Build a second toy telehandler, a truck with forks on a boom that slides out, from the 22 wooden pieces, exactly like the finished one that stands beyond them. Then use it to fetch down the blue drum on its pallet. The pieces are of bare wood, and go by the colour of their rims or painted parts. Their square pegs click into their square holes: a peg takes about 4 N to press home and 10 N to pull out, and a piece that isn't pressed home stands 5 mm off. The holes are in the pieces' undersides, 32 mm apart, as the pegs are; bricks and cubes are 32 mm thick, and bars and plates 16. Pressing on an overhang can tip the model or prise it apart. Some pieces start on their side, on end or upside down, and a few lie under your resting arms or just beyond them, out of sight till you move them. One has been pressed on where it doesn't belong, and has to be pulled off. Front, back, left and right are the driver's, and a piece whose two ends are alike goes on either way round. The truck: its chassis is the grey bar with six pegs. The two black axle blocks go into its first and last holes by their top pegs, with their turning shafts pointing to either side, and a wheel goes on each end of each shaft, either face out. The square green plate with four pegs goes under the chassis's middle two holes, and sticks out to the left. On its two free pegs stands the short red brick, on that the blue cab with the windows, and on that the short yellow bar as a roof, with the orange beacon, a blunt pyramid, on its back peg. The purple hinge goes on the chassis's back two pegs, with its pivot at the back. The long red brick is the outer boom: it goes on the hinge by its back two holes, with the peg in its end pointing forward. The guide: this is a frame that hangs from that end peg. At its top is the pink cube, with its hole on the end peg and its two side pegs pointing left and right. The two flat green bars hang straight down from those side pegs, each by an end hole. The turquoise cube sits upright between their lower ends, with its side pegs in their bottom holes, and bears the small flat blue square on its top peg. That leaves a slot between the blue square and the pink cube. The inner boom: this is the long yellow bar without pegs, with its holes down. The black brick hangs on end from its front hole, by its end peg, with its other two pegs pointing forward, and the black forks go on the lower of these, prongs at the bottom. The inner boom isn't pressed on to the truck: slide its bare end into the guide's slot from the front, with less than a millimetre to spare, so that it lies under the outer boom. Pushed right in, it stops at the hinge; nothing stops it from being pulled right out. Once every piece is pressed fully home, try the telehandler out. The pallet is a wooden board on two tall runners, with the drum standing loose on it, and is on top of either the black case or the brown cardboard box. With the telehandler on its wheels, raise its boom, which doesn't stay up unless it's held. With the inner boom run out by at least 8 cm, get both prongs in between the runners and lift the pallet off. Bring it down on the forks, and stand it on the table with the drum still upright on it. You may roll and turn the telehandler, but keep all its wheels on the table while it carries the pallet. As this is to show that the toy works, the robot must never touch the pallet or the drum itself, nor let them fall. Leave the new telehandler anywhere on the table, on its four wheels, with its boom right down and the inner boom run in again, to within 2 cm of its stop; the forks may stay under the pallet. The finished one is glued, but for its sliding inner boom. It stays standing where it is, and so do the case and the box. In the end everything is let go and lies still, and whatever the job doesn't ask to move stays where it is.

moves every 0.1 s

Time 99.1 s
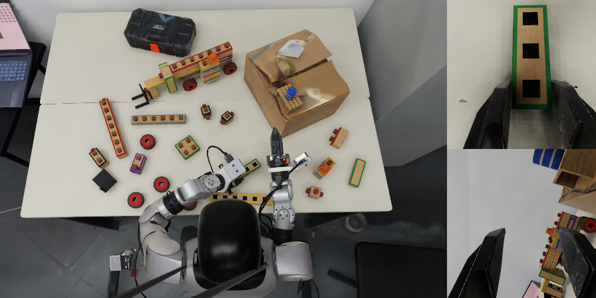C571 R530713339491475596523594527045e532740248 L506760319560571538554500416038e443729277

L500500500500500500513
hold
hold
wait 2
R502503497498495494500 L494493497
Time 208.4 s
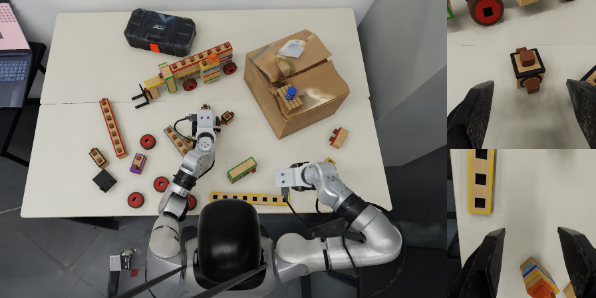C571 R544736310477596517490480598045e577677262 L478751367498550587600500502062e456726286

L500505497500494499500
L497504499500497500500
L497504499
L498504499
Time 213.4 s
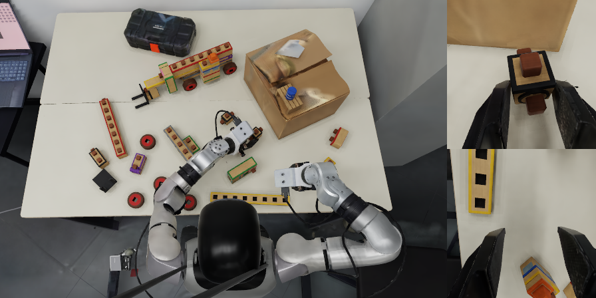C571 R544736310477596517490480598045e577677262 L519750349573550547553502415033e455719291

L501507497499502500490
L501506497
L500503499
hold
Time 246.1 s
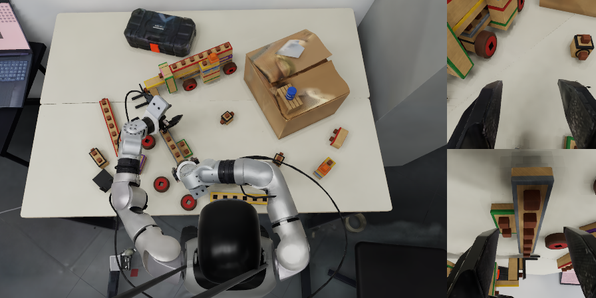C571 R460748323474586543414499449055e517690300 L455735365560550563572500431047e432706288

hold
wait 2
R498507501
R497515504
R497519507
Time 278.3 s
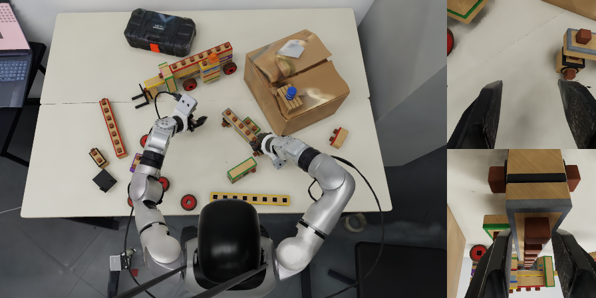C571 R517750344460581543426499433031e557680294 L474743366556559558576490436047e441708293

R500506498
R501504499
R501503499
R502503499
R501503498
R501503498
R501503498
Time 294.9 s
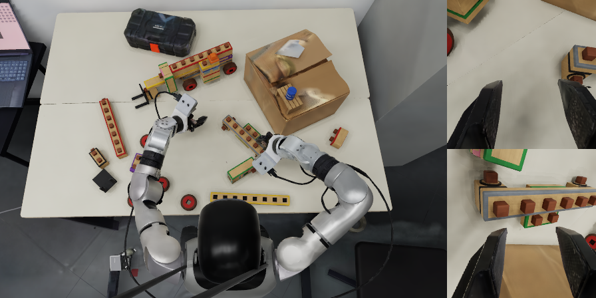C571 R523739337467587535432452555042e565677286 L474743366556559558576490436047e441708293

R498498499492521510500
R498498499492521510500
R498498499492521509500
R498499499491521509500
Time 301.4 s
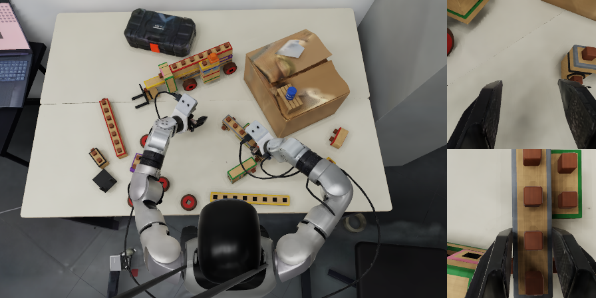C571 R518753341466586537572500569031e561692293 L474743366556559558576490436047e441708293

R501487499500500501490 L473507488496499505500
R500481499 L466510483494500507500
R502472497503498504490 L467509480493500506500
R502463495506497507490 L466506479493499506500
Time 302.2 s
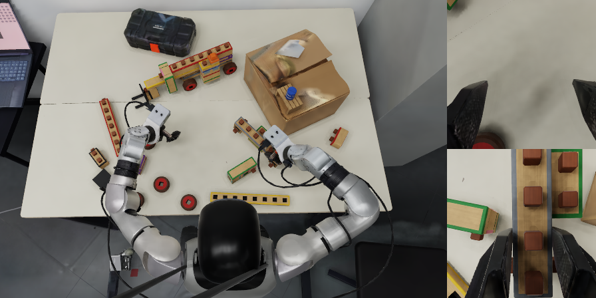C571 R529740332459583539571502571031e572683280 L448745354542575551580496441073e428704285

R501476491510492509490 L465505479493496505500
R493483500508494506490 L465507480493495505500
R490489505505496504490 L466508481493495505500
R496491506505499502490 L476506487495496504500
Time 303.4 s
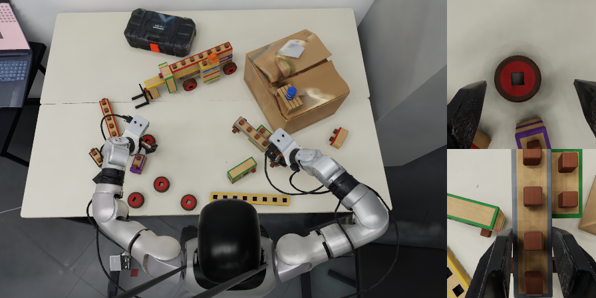C571 R529735331451577542566501575031e575682274 L429750345528585545586498449074e422701279

L485506495498497503500
L485506495498497503500
L489504496499498502500
L491504497499498501500
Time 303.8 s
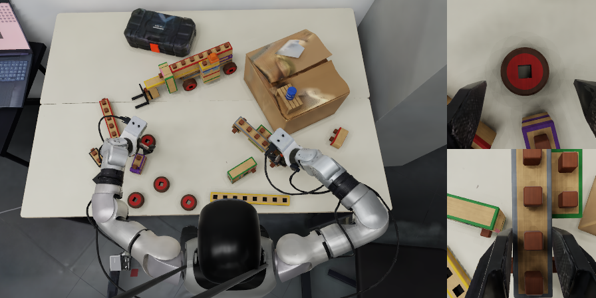C571 R529735331451577542566501575031e574682274 L427751344526586544587500450074e422701279

L492503497
L493503497
L494503497
L494503497
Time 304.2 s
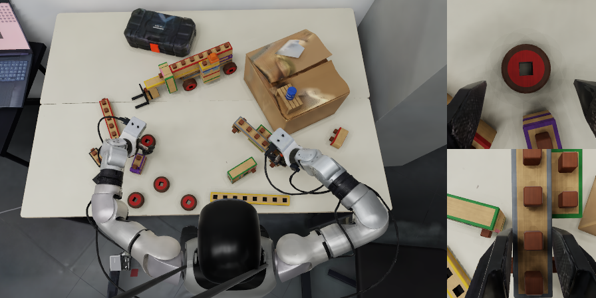C571 R529735331451577542566501575031e574682274 L426752343525586544587499451075e422701279

L495501499
L496500500
L497500500
hold
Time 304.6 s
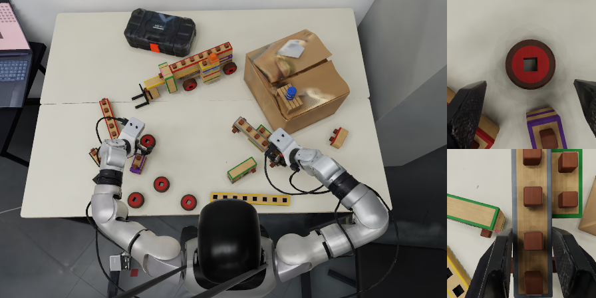C571 R529735331451577542566501575031e574682274 L425752343524587544588500452075e422702279

hold
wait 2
L502507503
L505513507
L506517509
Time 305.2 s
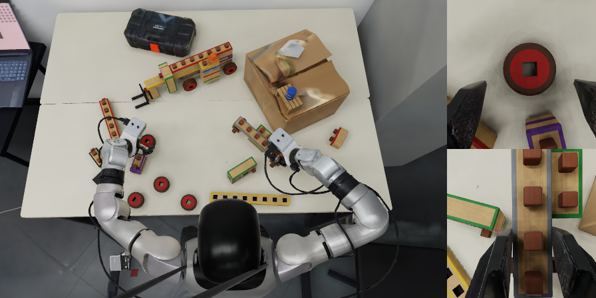C571 R529735331451577542566501575031e574682274 L426755345525586544588499452075e423703280

L505517509
L503513508
L502510506
L502507505
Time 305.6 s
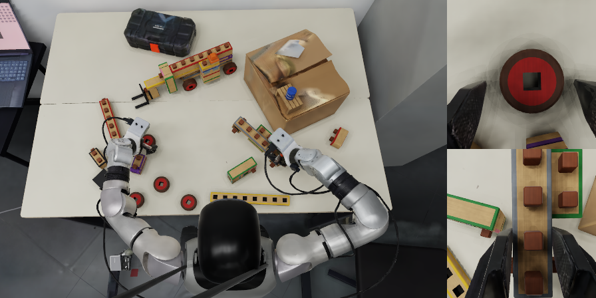C571 R529735331451577542566501575031e574682274 L427759347525586544588499452075e426705282

L503505504
L503503503500501501460
L503501501500501501460
L503500501500501501460
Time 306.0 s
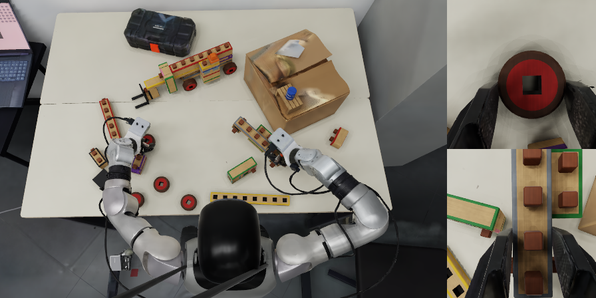C571 R529735331451577542566501575031e574682274 L427761347524587544588500452051e427706283

L503500501500501500460
L502501500500501500460
L503500501500501500460
R487488500498500506490 L502490499
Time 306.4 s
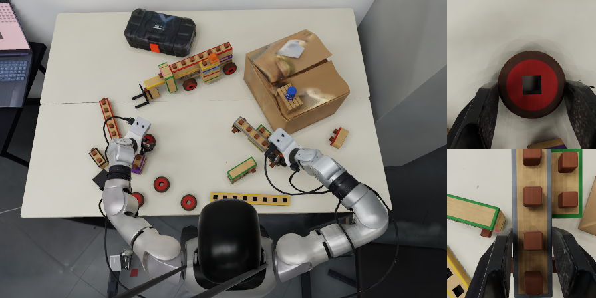C571 R528734331451576542566501575031e574682275 L427760347524587544588500452051e427705283

R473475501495500513490 L501480498
R464474499492500517490 L511471494502506500490
R466480498492500517490 L521468491505511499490
R474487498493500514490 L525472491505512498490
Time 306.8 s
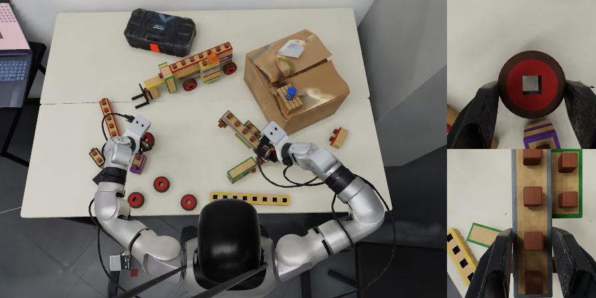C571 R517727331438570536564517575031e572682278 L429751345525586544584504445051e423702279

R473489500494501514490 L529476489507514498490
R468489500493501516490 L531476486509515497490
R473491500494501514490 L527480488508513497490
R474495500494501514490e495516510 L531479488510513496490
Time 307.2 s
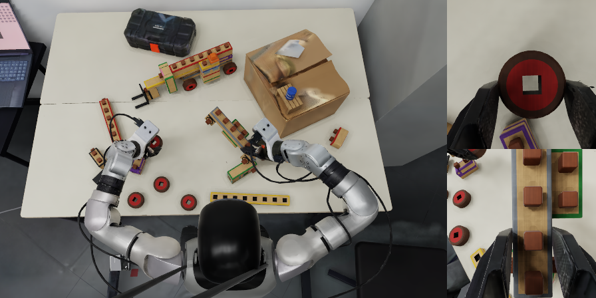C571 R508725331428561532560532574031e570684282 L438745340533582546574507433051e418699273

R470497501494501516490e494521511 L531478485512513496490
R473495500495500514490 L525481486510511496490
R473493503496501514490 L530479487513512495490
R470499502494501516490 L531479484515512495490
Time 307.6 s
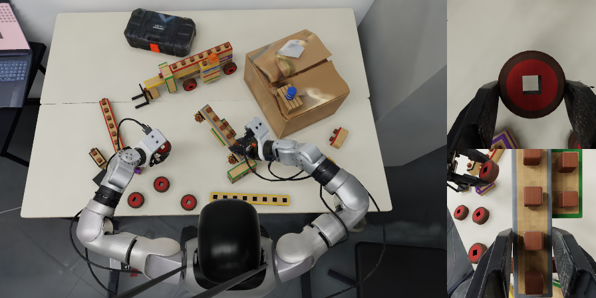C571 R498725331419551528554545571031e568691286 L446741334542576550565514425051e415697266

R475502500494500513490 L525483486512510495490
R475504502495501514490e489530507 L529479487515510494490
R469509501494500516490e485538507 L530480485517510494490
R475506500496499512490 L524484486513508495490e497498483
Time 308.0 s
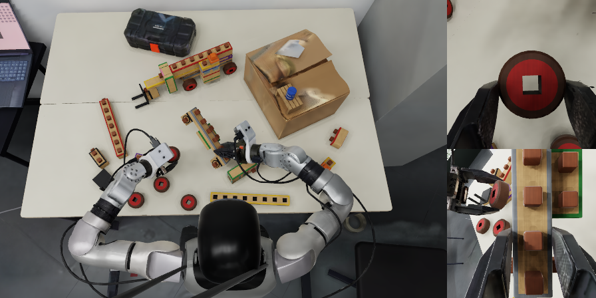C571 R487730331411539524544561566031e563702289 L454737328551566555556522420051e413695259

R480506506499501511490 L526482489514509494490e498501486
R476514503498500512490 L525483489516508495490
R475517499496499512490 L522486488515508496490
R489510501498500506490e489521498 L524486489516508496490
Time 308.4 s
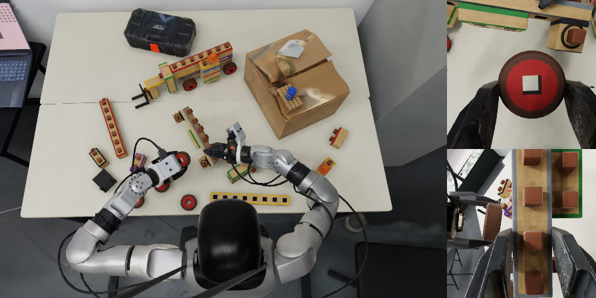C571 R480735332407528524537568563031e558709290 L462734323560554559551530420051e413695254

R497503500e495514496 L523489489516507496490
R498497497 L522491487515507496490
R498494498 L515493492510504497490
R497497496 L512495494508503498490
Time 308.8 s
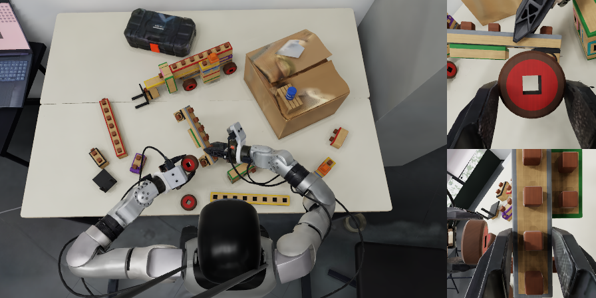C571 R480735333407527525537569563031e557712289 L469731320566543562547540422051e413697252

R497498495 L512499494507503498490
R497498495 L512502493506503498490
R498498496e498507497 L510503493505503498490
R499499498e497508497 L509503494504503498490
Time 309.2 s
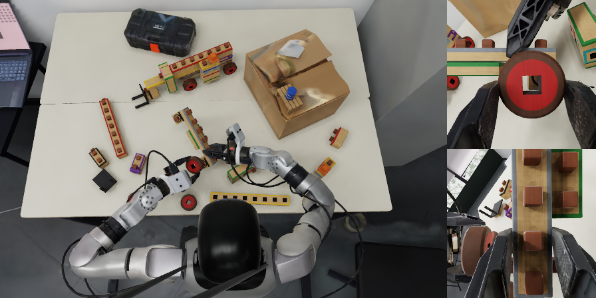C571 R479735332406526523535569563031e556713289 L472731319568538563546545423051e413700251

L508503494504502498490
R501499502 L507503494504502499490
L507502494504502499490
L506502495
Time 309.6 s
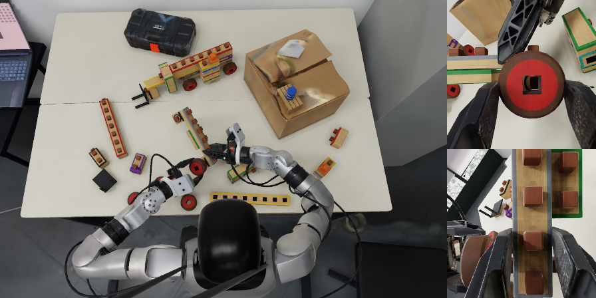C571 R479734332406526523535569563031e556714289 L475732318570533563544549425051e413703251

L504501496
L502501497
L501500498
L501500498
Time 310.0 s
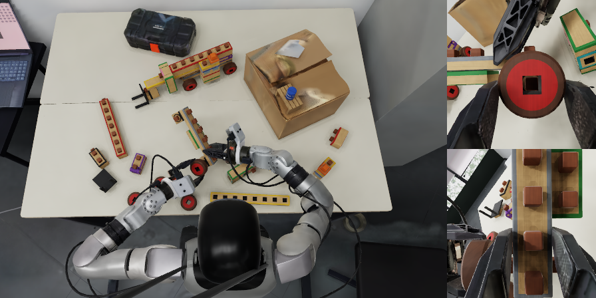C571 R479734332406526523535569564031e556714288 L475732317571533563544549425051e413703251

L501500498
L501500498
hold
hold
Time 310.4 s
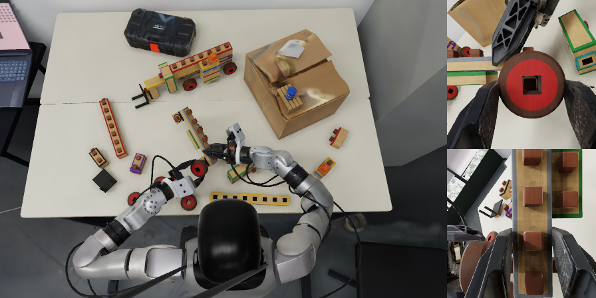C571 R479734332406526523535569563031e556714288 L475733317571533562544549424051e413704251

hold
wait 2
L499503501
L499506501499501499490
L499507503
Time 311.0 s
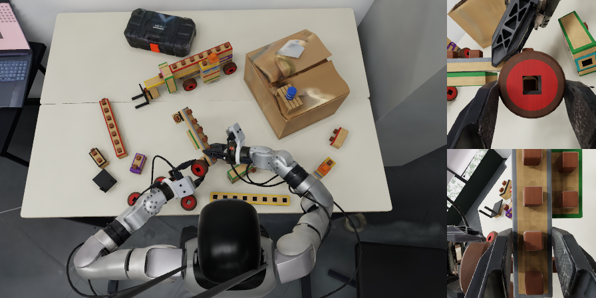C571 R479735332406526523535569563031e556714288 L476733317572532562544548424051e414705250

L500508504
L500505503
L499505501
L498504501
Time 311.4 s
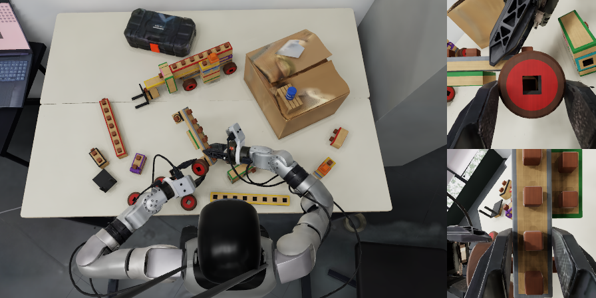C571 R479735332406526523535569563031e556714288 L476734318572531562544548424051e414706251

L498503501
L498503501
L499502501
hold
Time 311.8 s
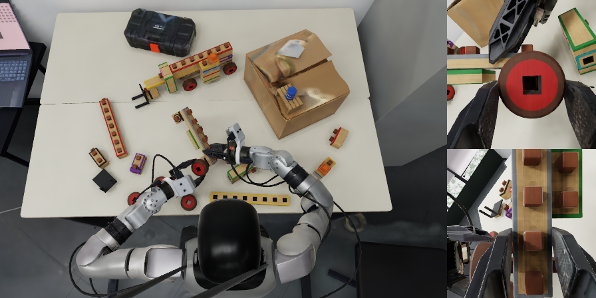C571 R479735332406526523535569563031e556714288 L476734318572532561544548424051e414706251

hold
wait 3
L499501500
L499501501
L500501501
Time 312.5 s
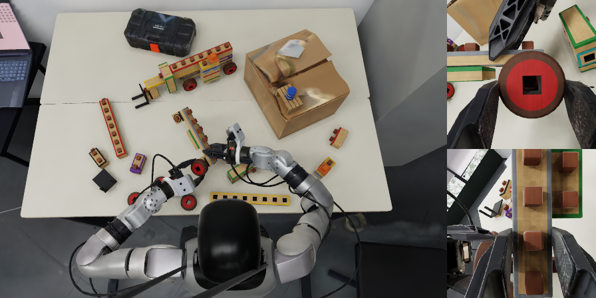C571 R479735332406526523535569563031e556714288 L475735318572533562544548424051e414706251

L501501501
L502503502
L502504504
L502503503
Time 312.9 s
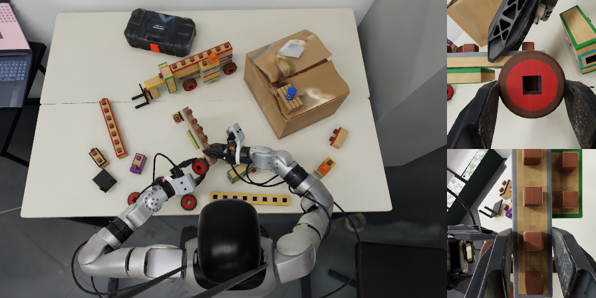C571 R479735332406526523535569563031e556714288 L476736319572532561544547424051e414708252

L500503501
hold
hold
hold
R497496497500499502490 L500505502499499501490
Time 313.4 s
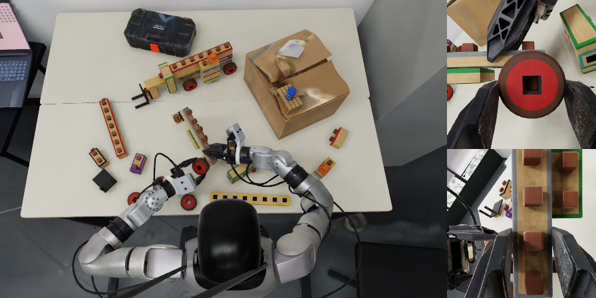C571 R479735332406527523535569563031e556714288 L476736319572532561544548424051e415708252

R494492495500497504490 L501508505
R491489493500496505490 L499509504498498502490
R488485489499494508490 L497509502498498503490
R489485489499494507490 L496507501498498503490
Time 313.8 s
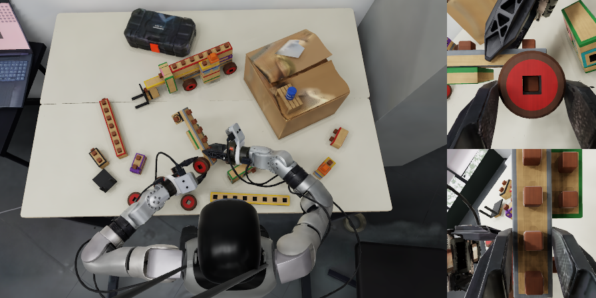C571 R479735332406526523535569563031e556715288 L477737320571533562544547424051e415710253

R491486491499495506490 L497506501
R491486491499495506490 L497505500
R491486491499495506490 L497505500
R494490494500497504490 L498503500499500501490
R496493496500498503490e497504499 L499501500
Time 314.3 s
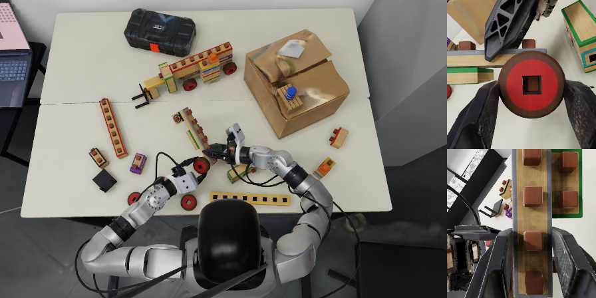C571 R479735332406527523535569563031e556715288 L477737320571533562544547424051e415710253

R497495498501499502490e497505498 L499501500500500501490
R499496500502499501490 L500500500
R498495499
R500498500501499500490 L501498499500500500490
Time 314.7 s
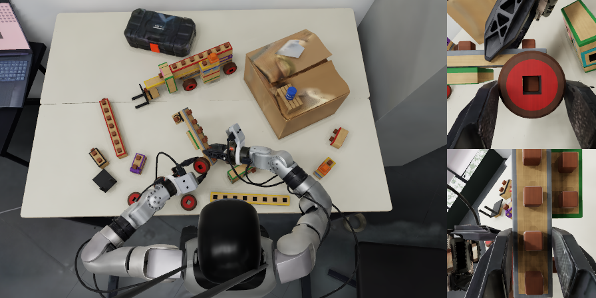C571 R479735332406526523535569563031e555716288 L477738320571533562544547424051e415710253

R501500502501501499490 L501497499501501499490
R503502504501501498490 L501497499
R504503505501502497490 L502496499
R504503505501502497490 L502496499
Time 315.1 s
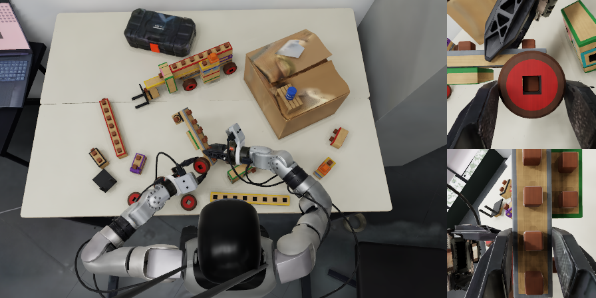C571 R479735332406526523535569563031e555716288 L477737320571533562544547424051e415710253

R504503504501502497490 L502496499
R503503504501502498490 L502496500
R503503504 L502496500
R503502504 L502496499
R504503504 L502496499
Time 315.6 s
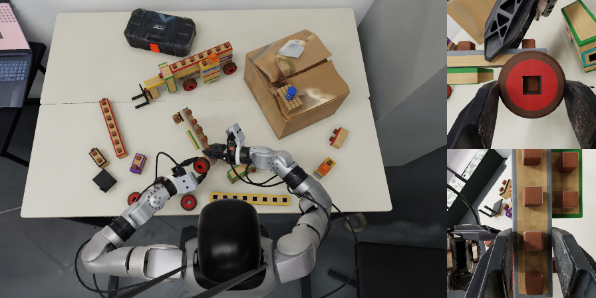C571 R479735332406526523535569564031e555716288 L477737320571533562544548424051e415710253

R503503503 L502496499
R503503503 L502497499
R503503503 L502497499
R503503503 L502498499
R503503503 L502498499
R501501501500500499490 L501499500
R499498499500499501490 L500501500
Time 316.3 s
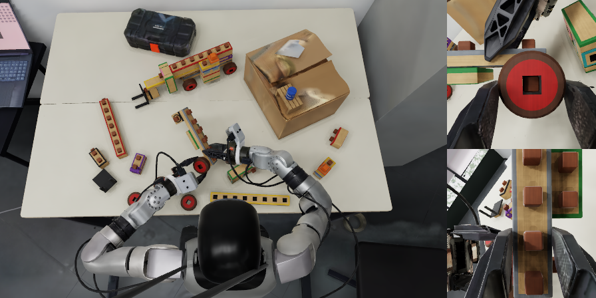C571 R479734332406526523535568564031e555716288 L477737320571533562544548424051e415710253

R499498499 L500501500500500500516
L500501499500500500516
L500501500499500500513
R494494493499497504490 L497504502
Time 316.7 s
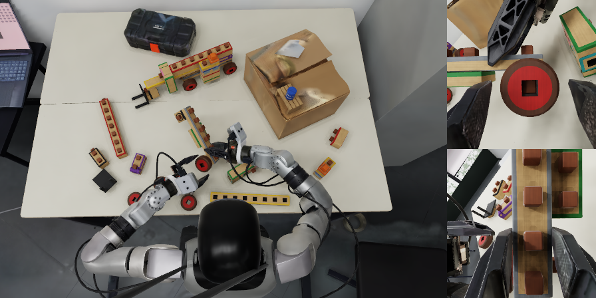C571 R480736333408529526538567564031e556716288 L478736320573531561543548424065e415710253

R494495494499497503490 L497504501
R496496495499498502490 L496505502
R497497497 L497504502
R498498498 L490500495
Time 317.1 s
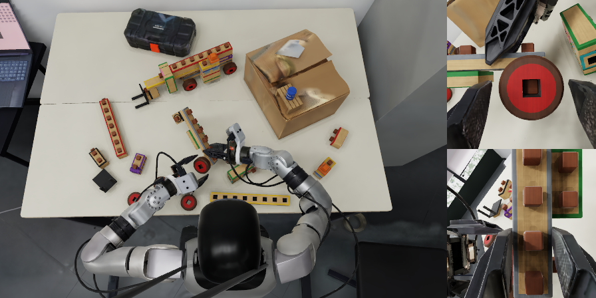C571 R479735332407527524536568564031e555716288 L477737320572533561543548424065e415708253

L484497489499499501500
L474495487499499501500
L469492491500500501500
L474494496
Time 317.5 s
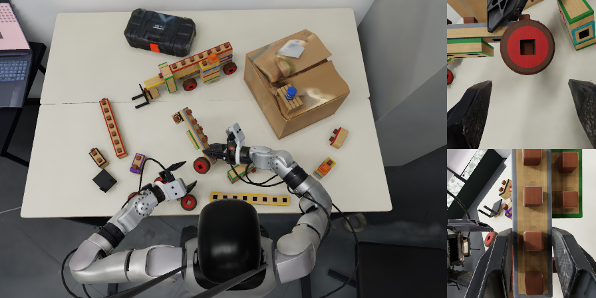C571 R479735332407527523535568564031e555716288 L467738315570538561542547422065e413700248

L472496500499500502500
L467500500497499504500
L460504499495498506500
L459503501495498506500
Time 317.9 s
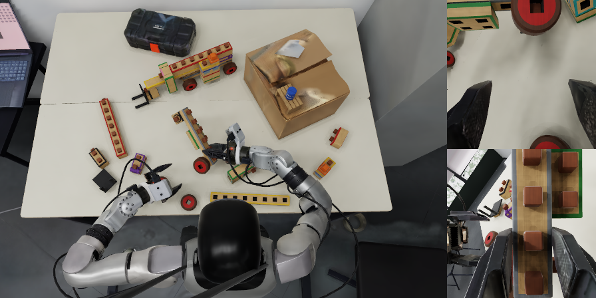C571 R479735332407527523535568564031e555716288 L455739313567546559539546420065e413693247

L458503502494498507500
L457504501493497507500
L456505500491496508500e501492499
L455505501490494508500e501494500
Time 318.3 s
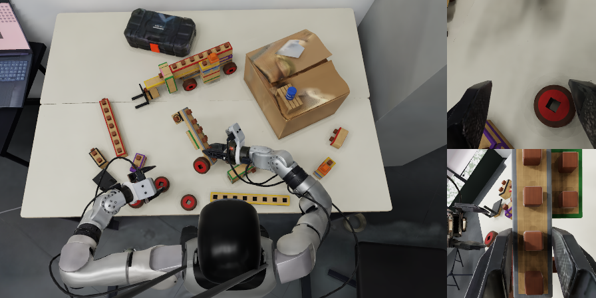C571 R479735332407527523536568564031e555716288 L442742312561558553536540416065e413688247

L459504502491494507500
L461507501488493508510
L463509499485491508510
L471511496481489507506
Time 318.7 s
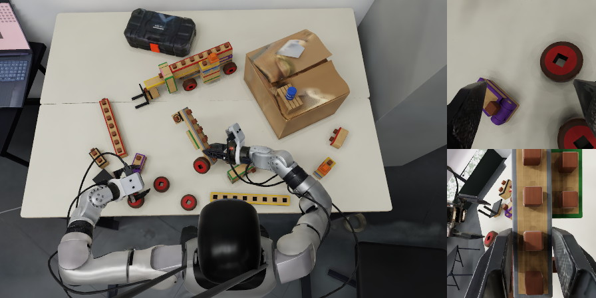C571 R479735332407527523536568564031e555716288 L430744311552572547537530412074e413685249

Re498505498 L480512494480488506500
Re498505498 L495513493480487503500
R502500502 L507515491480486501500
R503501502 L515513492484489500500
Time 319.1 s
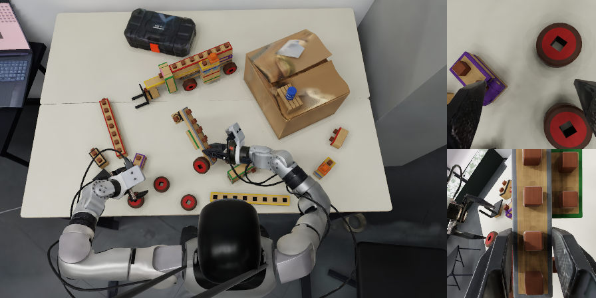C571 R479734332406527523535568564031e555717288 L429748311543583537548514413075e414682252

L514512491488492500500e497509498
L511513489490494500500
L508510493493495500500
L507506496496496500500
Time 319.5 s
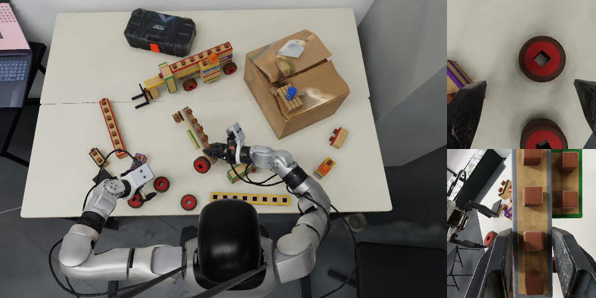C571 R479735332407527524536568564031e555717288 L435750309542585532553505416075e413685252

L504506496496497501500
L504505497496497501500
L505504498497497500500
L505506496496497500500
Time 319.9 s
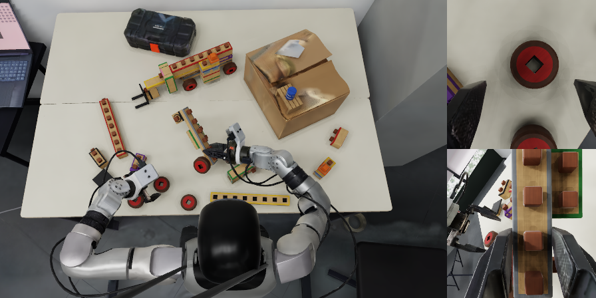C571 R479735332407527524536568564031e555717288 L437752308541586529555502417075e413687252

L503504497497498500500
L500502499
L497502499
L498501500
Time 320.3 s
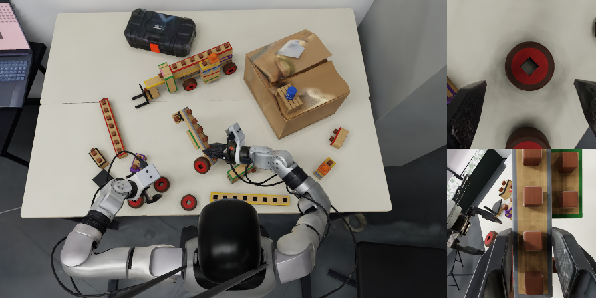C571 R479735332407527523536568564031e555717288 L438752307541587528556501417075e413688252

L498501501
L498500501
L498500500
hold
